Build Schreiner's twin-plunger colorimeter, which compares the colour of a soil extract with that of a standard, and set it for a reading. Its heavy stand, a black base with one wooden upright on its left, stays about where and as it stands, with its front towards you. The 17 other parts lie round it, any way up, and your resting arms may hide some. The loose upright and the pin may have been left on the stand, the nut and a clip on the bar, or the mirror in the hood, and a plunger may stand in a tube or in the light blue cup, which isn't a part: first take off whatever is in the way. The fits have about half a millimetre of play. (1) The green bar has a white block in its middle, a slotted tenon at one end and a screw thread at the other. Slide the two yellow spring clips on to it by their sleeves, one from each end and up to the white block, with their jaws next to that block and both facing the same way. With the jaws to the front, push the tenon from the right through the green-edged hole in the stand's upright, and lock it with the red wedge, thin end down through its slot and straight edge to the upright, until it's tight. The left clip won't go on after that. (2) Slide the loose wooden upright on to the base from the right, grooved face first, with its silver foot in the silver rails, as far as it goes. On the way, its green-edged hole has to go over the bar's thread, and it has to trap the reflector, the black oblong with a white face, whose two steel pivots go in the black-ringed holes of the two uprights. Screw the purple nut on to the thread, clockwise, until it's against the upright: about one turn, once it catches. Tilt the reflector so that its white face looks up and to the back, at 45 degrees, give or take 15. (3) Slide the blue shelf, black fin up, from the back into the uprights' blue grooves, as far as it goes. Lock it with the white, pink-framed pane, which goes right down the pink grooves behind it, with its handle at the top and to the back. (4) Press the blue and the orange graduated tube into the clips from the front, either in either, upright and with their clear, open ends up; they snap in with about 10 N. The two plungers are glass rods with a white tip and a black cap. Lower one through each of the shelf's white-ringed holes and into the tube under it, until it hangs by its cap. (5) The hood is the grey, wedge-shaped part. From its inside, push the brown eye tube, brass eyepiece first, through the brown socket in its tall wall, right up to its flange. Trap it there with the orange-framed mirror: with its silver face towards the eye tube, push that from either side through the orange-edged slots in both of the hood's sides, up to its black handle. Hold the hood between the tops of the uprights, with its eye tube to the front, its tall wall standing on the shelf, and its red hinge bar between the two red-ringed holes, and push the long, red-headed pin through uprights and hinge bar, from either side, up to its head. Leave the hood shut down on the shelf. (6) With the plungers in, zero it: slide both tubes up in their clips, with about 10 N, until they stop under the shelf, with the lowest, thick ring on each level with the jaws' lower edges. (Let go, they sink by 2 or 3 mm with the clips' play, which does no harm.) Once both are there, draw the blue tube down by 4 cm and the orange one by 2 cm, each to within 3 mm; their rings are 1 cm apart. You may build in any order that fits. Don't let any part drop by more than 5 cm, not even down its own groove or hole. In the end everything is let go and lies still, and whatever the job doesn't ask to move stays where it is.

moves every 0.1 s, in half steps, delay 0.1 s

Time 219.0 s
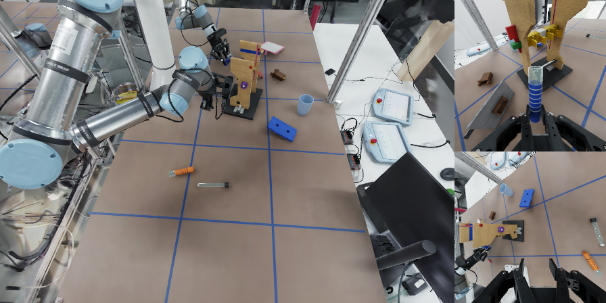C555 R488666433513589544476545414059 L503715570551573454426511434026

L523446334432478452490
L535452349438480456490
L546458364445480459490
L557468392455484468490
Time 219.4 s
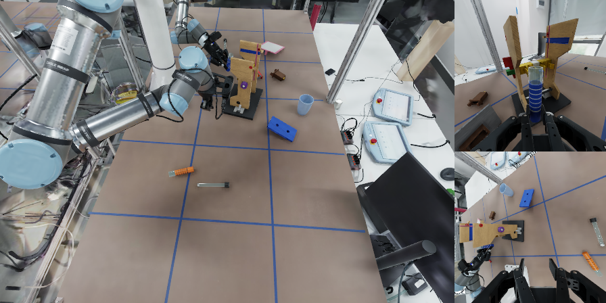C555 R488666433513589544476545414059 L506709550568546442434505425026

L566478416466488474490
L564488443476492483490
L565492462487494488490
L547496477493496494490
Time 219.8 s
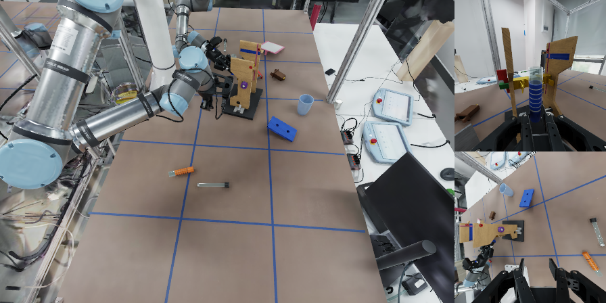C555 R488666433513589544476545414059 L513706538575528441438500421026

L530498488
L517500493
L507502497
L504502499
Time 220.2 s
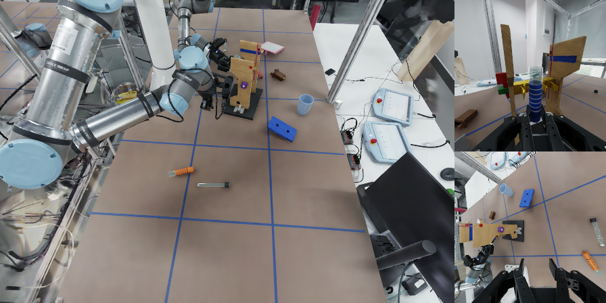C555 R488666433513589544476545414059 L518705536577525441439500421026

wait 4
L504502499
L511502496
L517502493
L522502491
L526500490
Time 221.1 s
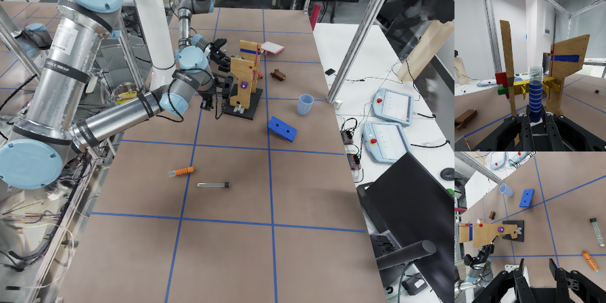C555 R488666433513589544476545414059 L519706536577525441439500421026

L528500489
L529500491
L529500491
L527500492
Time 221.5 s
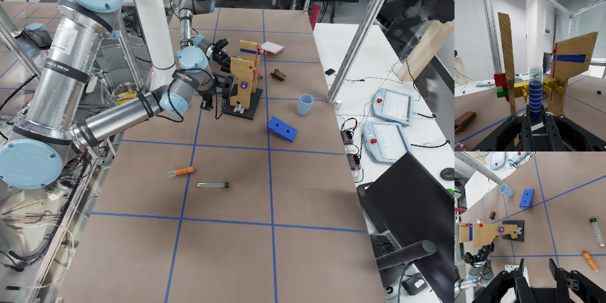C555 R488666433513589544476545414059 L522706534577525441439500421026

L525500492
L521498494
L517498493
L513498495
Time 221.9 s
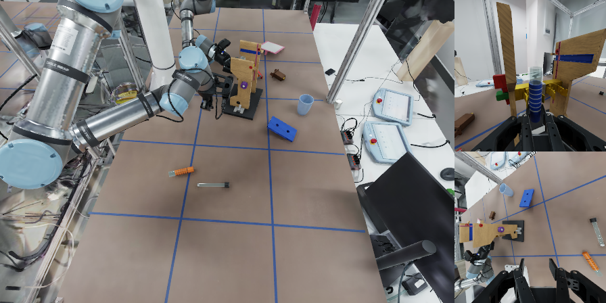C555 R488666433513589544476545414059 L525706534577525441439500421026

L514498497
L512498497
L512498497
L512498497
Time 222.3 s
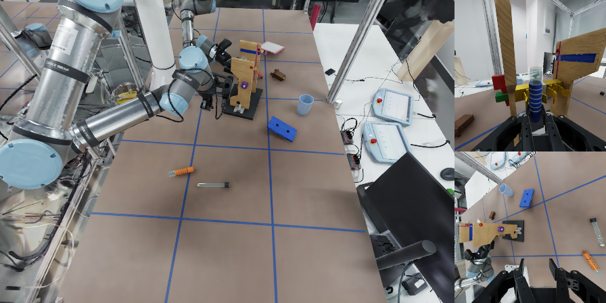C555 R488666433513589544476545414059 L527706533577526441439500421026

L512498497
L511498496
L511498496
L511498496
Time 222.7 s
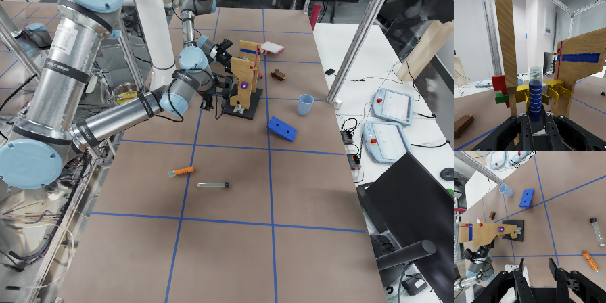C555 R488666433513589544476545414059 L528706533577526441439500421026

L511496496
L509496496
L507496497
L506496498
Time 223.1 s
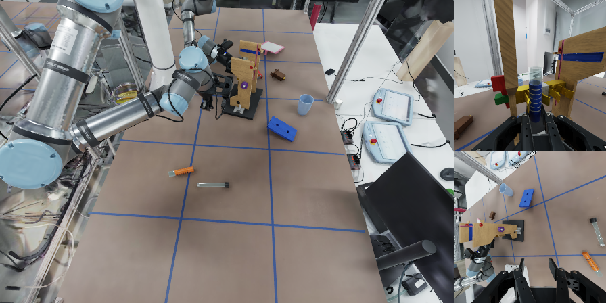C555 R488666433513589544476545414059 L529706532577526441439500421026

L504494499
L502494499
L502494499
L502494499
L502496499
L502496499497500499514
L502496499497500499509
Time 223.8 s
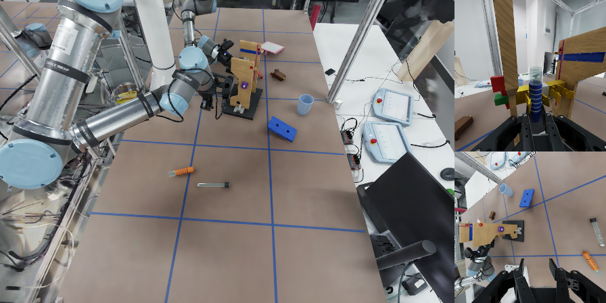C555 R488666433513589544476545414059 L529706532577526441439500421026

L502496499497500499509
L502496499498500501509
L501496502500500500505
hold
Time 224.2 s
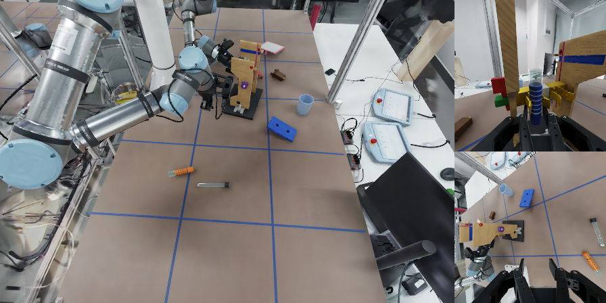C555 R488666433513589544476545414059 L530705532577525441439499421036

L498502501
L498504501
hold
hold
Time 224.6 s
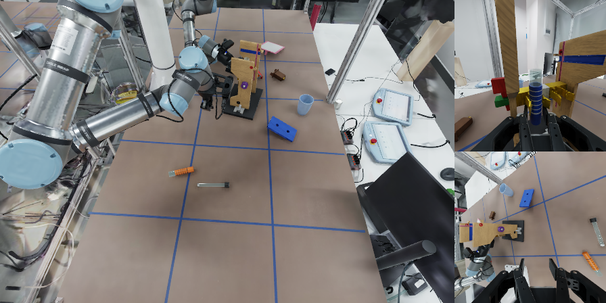C555 R488666433513589544476545414059 L530705532577525441439499421035

hold
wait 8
R494510496499506503495 L488494509
R489520489500512506495 L477490518
R479540478499526513495 L457482534
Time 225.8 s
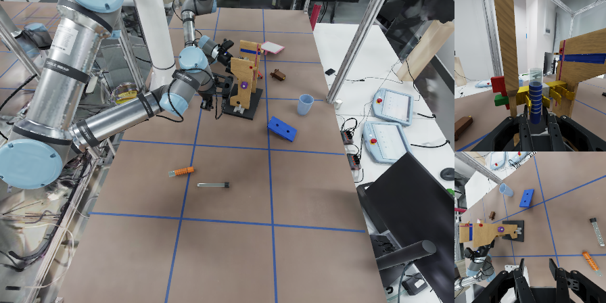C555 R488666432513589543475545414059 L529706532577525441439500421035

R469558469497540520490 L441478547
R460574458494558528500 L428470569498498511500
R453586452492574535500 L418462588498494522500
R452590450492588540500 L425450611498490539500
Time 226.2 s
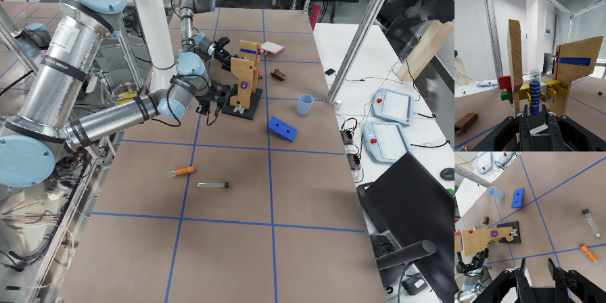C555 R485672429512591541459542419051 L523703538576526441439499421035

R452590450492598540504 L434440629497486553500
R453588452491604538505 L448432643498482565500
R453584452490608536505 L459428649496480572500
R456580453490610534505 L470426654496478579500
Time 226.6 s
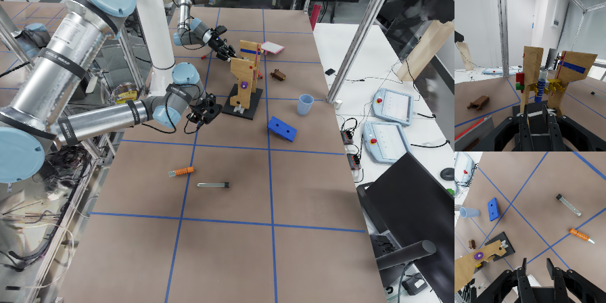C555 R479683424511594533425530441051 L515697552572541444444486418035

R457578455491612531500 L479424656496476583500
R458576454491614527500 L481424655497476585500
R459576456492614524500 L481424654497476587500
R459576456495614519500 L476424653497476587500
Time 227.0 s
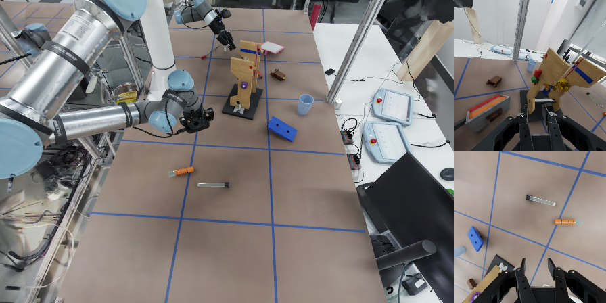C555 R474692418512596524403516481053 L512689570559562449459468414035

R459576456496614517500 L473426650497476587500
R459576456498614511500 L468424650497476585500
R458578454499614509500 L467424651496476583500
R458580454502612506500 L463424648498478576500
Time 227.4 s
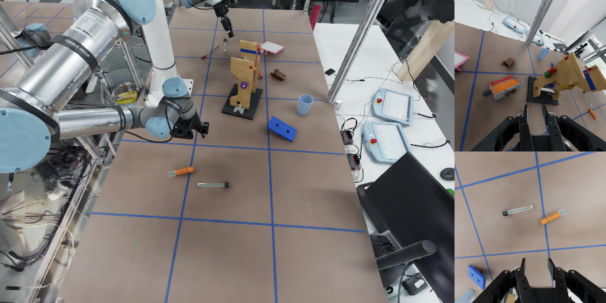C555 R469701413514598516404509528053 L509680587538580453481457412035

R456580453503612503500 L464424643498480572500
R455584451507610502500 L465430630497484559500
R452588450510608498500 L469436617497486548500
R452590448514600497500 L473446594499490535500
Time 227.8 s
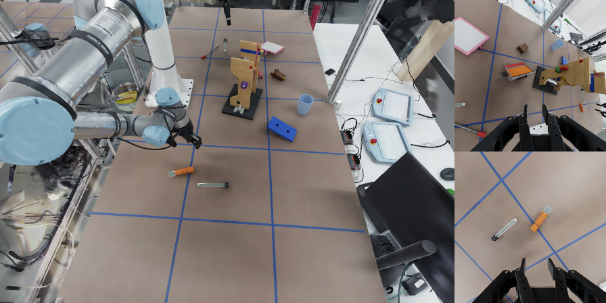C555 R464711408518598509427507568053 L505672604517588455502454411035

R452592448515592494500 L478458575499492524500
R454586449513576495500 L485470551500494515500
R456580453513564495500 L491482531499496509500
R463566461509548496500 L496488517
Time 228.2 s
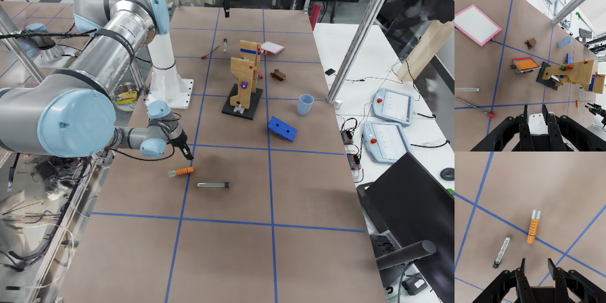C555 R459722402523597507459503591053 L503667614508589455511454412035

R471554469507534497500 L499494509
R480536478506522498500 L500496504
R488522485504512499500 L501496504
R492512490502506499500
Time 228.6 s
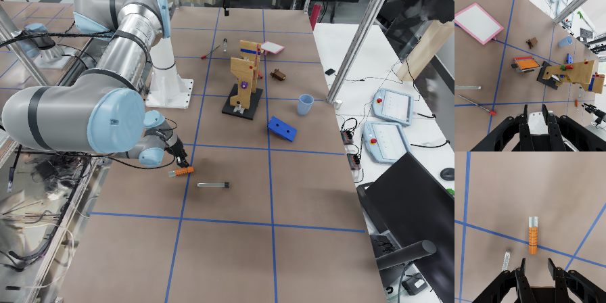C555 R455729398525597506474500597053 L502666616507589454512454412035

R496506495
R499502496
hold
hold
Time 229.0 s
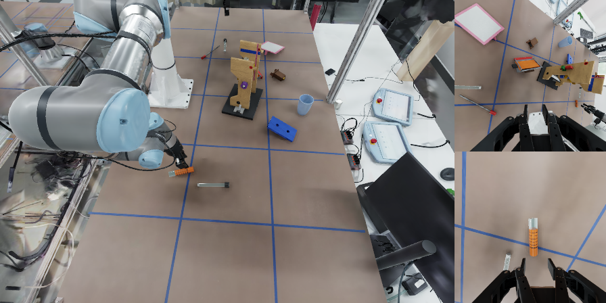C555 R454730397525596506476500597053 L502666616507589454513454412035

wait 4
R503510501
R504520500
R511540502
R515560505
R519570505501498502500
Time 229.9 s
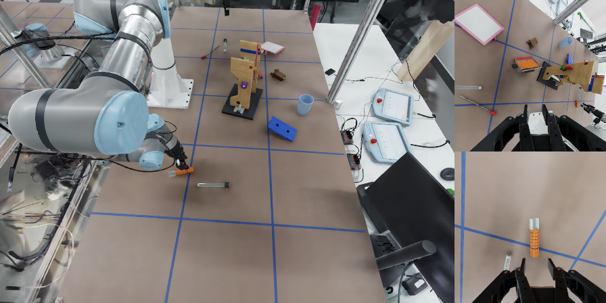C555 R455732397525597506476500597053 L503666616507589455512454412035

R521576505
R519570505
R517562506
R515552505
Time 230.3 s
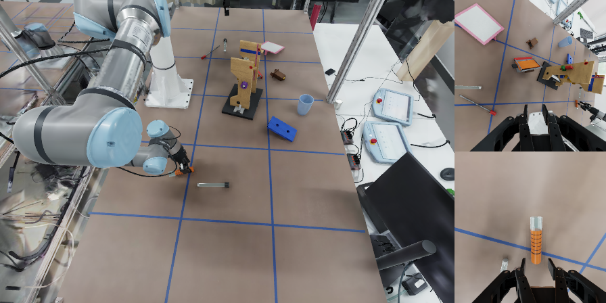C555 R457741397525597506475500597053 L502666616507589455512454412035

R513544506
R509530505
R506520504
R504510505
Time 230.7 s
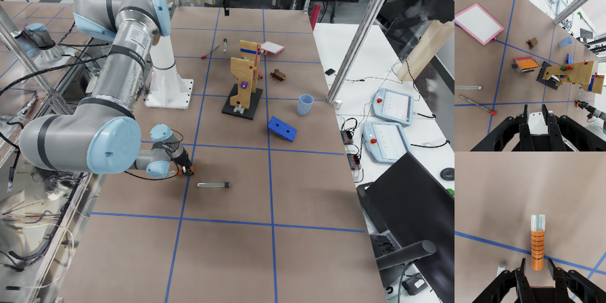C555 R458746397525597506475500597053 L502666616507589454512454412035

R502506506
R502502506
R500502504
hold
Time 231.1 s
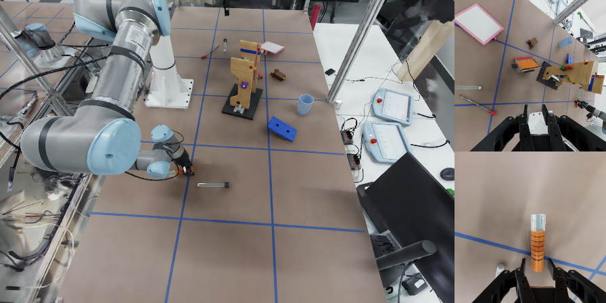C555 R459747397525597507475500597053 L502666616507589454512454412035

hold
hold
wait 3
R500500500500500500460
R502500499500500500460
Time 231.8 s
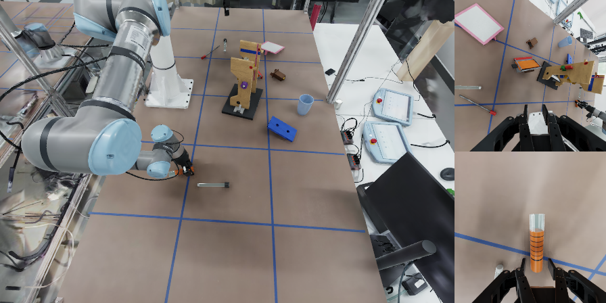C555 R459747398525597507475500597053 L502666616507589454512454412035

R502500499500500500460
hold
R502500499500500500462
R500500500500500500474
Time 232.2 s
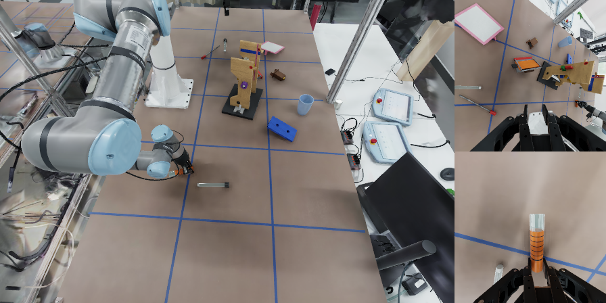C555 R459747398525597507475499597027 L502666616507589454512454412035

R500500500500500500474
R500500500500500500474
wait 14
R500490500
R500480500
R500460500
R499442498
